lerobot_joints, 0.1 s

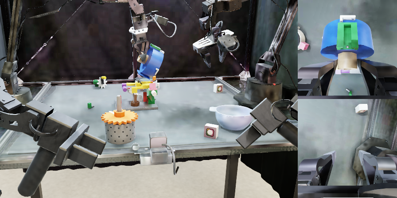R joints 5 -19 34 -14 92 -95, 37 -277 179, 28 -27 -92, 16 -93 32, 46. L joints 5 15 -13 3 76 2, 54 0 195, 8 -21 -97, -100 -4 -7, 36. Camera -1022 106 369, 95 -11 -30, -12 -99 0
{"right_j1.pos": 4.6, "right_j2.pos": -18.8, "right_j3.pos": 33.9, "right_j4.pos": -14.2, "right_j5.pos": 91.6, "right_j6.pos": -95.0, "right_grip.pos": 75, "left_j1.pos": 4.8, "left_j2.pos": 14.7, "left_j3.pos": -12.8, "left_j4.pos": 2.9, "left_j5.pos": 75.7, "left_j6.pos": 2.2, "left_grip.pos": 59}

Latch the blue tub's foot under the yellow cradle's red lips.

{"right_j1.pos": 4.6, "right_j2.pos": -18.5, "right_j3.pos": 33.8, "right_j4.pos": -14.3, "right_j5.pos": 91.7, "right_j6.pos": -95.1, "right_grip.pos": 75, "left_j1.pos": 5.1, "left_j2.pos": 14.9, "left_j3.pos": -12.9, "left_j4.pos": 3.3, "left_j5.pos": 74.8, "left_j6.pos": 2.5, "left_grip.pos": 1}
